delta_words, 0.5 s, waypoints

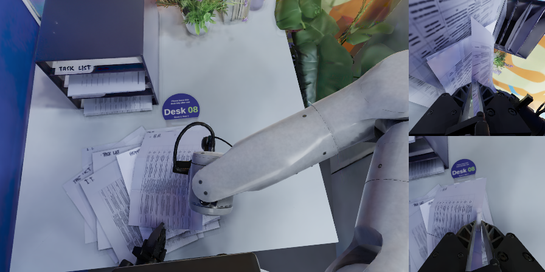R -4 706 190, -6 93 36, 99 9 -7, 8. L -104 786 46, 26 30 92, -28 -89 37, 9. Camera 853, 0 93 36, 100 0 0

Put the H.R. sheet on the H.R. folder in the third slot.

R left 150 up 6 away 108 tipaway 3 ccw 11 close 8 L left 134 up 54 away 89 tipnear 8 ccw 8 tipleft 20 close 9
